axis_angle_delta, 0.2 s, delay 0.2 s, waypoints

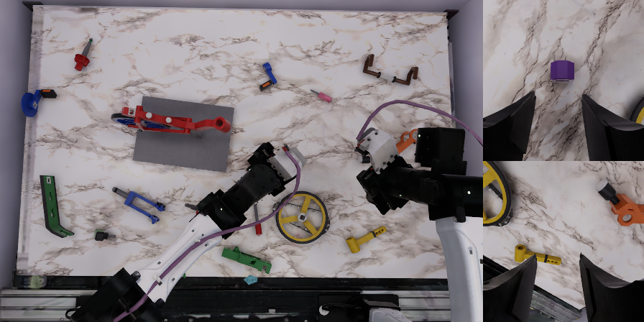R 301 -305 139, 15 23 -96, 66 -75 -7, 49. L 369 -100 50, 56 -64 -53, -75 -66 -1, 48. Camera 301 0 853, 8 -1 -100, 0 -100 1

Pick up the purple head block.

right rotation: -0.54 0.02 -0.84 0.4; gripper: 4.9
left position: 0.4 -0.7 0.1; rotation: 0.72 0.69 -0.01 6.4; gripper: 4.8
